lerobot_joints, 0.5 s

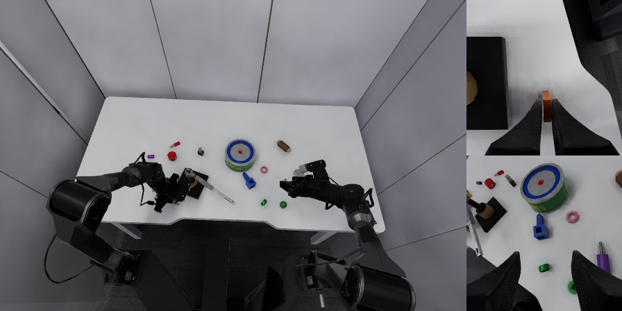R joints -14 67 -29 61 50 -73, 252 -218 170, 48 57 -67, 45 -81 -37, 48. L joints -20 97 -41 -16 38 101, 224 183 36, -6 -16 -98, -95 31 0, 7. Camera -89 -22 936, 50 -1 -87, 2 -100 2
{"right_j1.pos": -13.7, "right_j2.pos": 67.3, "right_j3.pos": -29.2, "right_j4.pos": 61.4, "right_j5.pos": 50.2, "right_j6.pos": -72.5, "right_grip.pos": 48, "left_j1.pos": -19.6, "left_j2.pos": 97.0, "left_j3.pos": -41.5, "left_j4.pos": -16.3, "left_j5.pos": 38.4, "left_j6.pos": 101.2, "left_grip.pos": 7}

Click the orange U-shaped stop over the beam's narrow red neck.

{"right_j1.pos": -13.7, "right_j2.pos": 67.3, "right_j3.pos": -29.2, "right_j4.pos": 61.4, "right_j5.pos": 50.2, "right_j6.pos": -72.5, "right_grip.pos": 49, "left_j1.pos": -21.8, "left_j2.pos": 88.7, "left_j3.pos": -45.3, "left_j4.pos": -13.1, "left_j5.pos": 48.9, "left_j6.pos": 91.3, "left_grip.pos": 0}
